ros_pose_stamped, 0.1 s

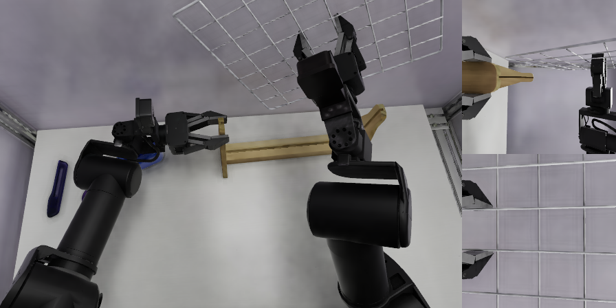R 529 -158 392, 100 -3 -1, -2 -86 52, 52. L 481 17 165, -1 -100 1, -100 1 0, 40. Camera 161 35 816, 37 -4 -93, -12 -99 0
right_pose: {position: {x: 0.5287, y: -0.1582, z: 0.3920}, orientation: {x: 0.688, y: 0.181, z: 0.675, w: 0.198}}
right_gripper: {position: 0.0521}
left_pose: {position: {x: 0.4813, y: 0.0168, z: 0.1652}, orientation: {x: 0.495, y: -0.502, z: 0.498, w: 0.505}}
left_gripper: {position: 0.0402}

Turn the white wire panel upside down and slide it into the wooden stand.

right_pose: {position: {x: 0.5270, y: -0.1628, z: 0.3994}, orientation: {x: 0.706, y: 0.035, z: 0.705, w: 0.059}}
right_gripper: {position: 0.0114}
left_pose: {position: {x: 0.4811, y: 0.0167, z: 0.1652}, orientation: {x: 0.494, y: -0.502, z: 0.498, w: 0.506}}
left_gripper: {position: 0.0000}
